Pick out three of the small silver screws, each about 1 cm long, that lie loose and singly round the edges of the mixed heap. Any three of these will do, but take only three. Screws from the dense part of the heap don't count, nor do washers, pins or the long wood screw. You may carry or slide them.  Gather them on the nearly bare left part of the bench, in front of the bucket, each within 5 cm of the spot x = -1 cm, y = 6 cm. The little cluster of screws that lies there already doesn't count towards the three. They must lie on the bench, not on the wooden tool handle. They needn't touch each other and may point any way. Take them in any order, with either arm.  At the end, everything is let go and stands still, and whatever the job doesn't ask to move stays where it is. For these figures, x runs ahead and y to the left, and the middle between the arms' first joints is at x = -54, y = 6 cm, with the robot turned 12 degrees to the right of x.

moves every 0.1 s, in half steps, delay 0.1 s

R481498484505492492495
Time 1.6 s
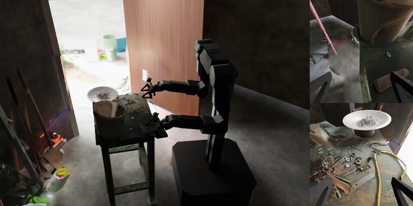C534 R473783700408537490491503600099e592780723 L484784592407537495493498600099e605780590

R465500464508484483495
R440486454514474481492
R437490444518466476492
R443502444519466472492
R447510447519466470492
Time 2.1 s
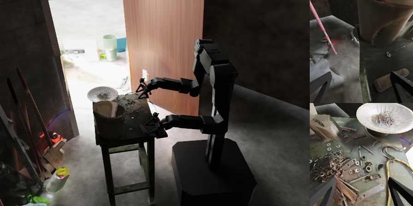C534 R464781691419554478472496596087e574778726 L484784592407537495493498600099e605780590

R448516451519466468492
R450516457521466468492
R448520459521468468492
R448524457521468468492
R446530457519468466492
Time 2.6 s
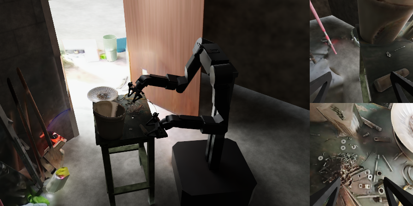C534 R453782679442575468445493583072e549770728 L484784592407537495493498600099e605780590

R442534458522468464492
R434542455519474468492
R431546449515478471492
R452556461508488479492
R463562488507498487492
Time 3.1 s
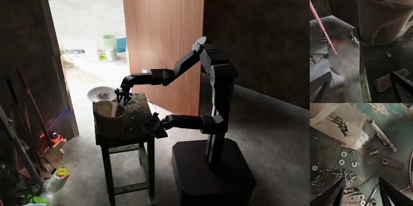C534 R435786667469589467424497564054e519749721 L484784592407537495493498600099e605780590

R490562515507500489492
R514556519505500488492
R515536510503500494492
R511526509504500498492
R513526507504500496492
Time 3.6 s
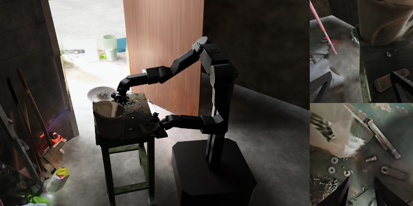C534 R432793668473591468423500564038e513742718 L484784592407537495493498600099e605780590

R514524505504500496492
R510518505502500496492
R508516505502500496494
R507516507
R507516507
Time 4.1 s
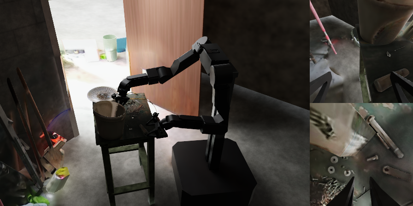C534 R432795668473591468423500564025e514743718 L484784592407537495493498600099e605780590

R506512505
R506510505
R504508504
R504506502
R502502504
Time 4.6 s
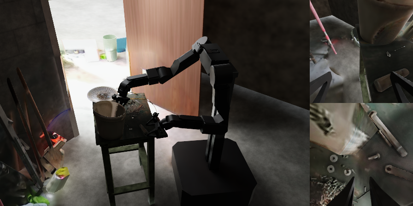C534 R433796668474592469423500564024e514743718 L484784592407537495493498600099e605780590

hold
hold
hold
hold
hold
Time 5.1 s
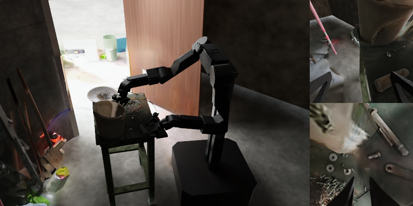C534 R433797669475592469423500564024e514743718 L484784592407537495493498600099e605780590

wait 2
R500500504500500500495
R501502508500500500495
R501504512500500500492
R503506512500500500492
R503506510500500500493
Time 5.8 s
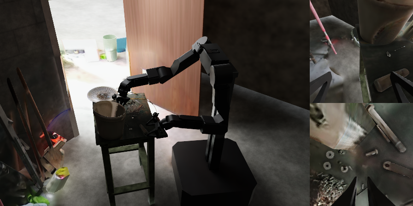C534 R433797671475592470423500564015e514743719 L484784592407537495493498600099e605780590

R503504506
R502504504
R502504500
R504504498
R504506498
